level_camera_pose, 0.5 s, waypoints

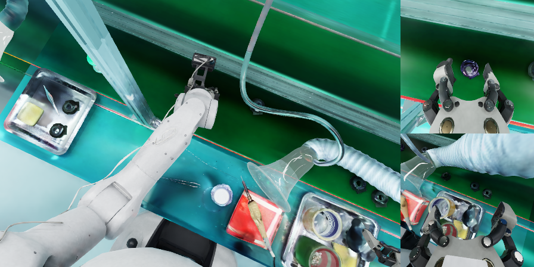R 476 734 -81, 0 61 79, 100 2 -2, 121. L 14 868 354, 9 81 58, 98 4 -21, 67. Camera 907, 0 98 22, 100 0 0
R619683230500561579600502498121 L503717339509581558598504479067

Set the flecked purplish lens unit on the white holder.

L503721338509581558598505479068
